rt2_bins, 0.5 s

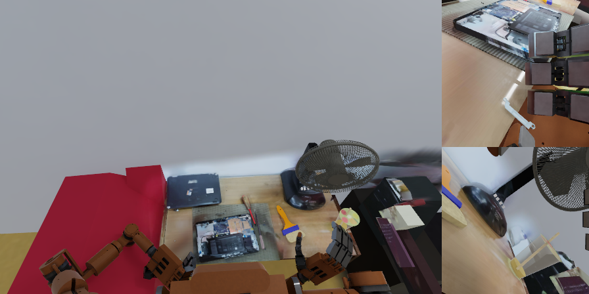R 322 -430 129, 93 0 -36, 2 100 5, 114, tips -129 -30 147, -226 -162 112, -204 -195 108, -177 -221 95. L 258 224 9, 57 -18 -80, -2 -98 20, 25, tips -135 65 123, -121 94 122, -97 119 121, -73 144 110. Camera -61 17 1226, 67 -3 -74, -6 -100 -1

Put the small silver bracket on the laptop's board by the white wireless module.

0 128 128 128 128 128 128 0 128 128 128 128 128 128 128 128 128 128 128 128 129 128 125 128 128 128 205 128 128 128 128 128 128 128 128 128 128 128 128
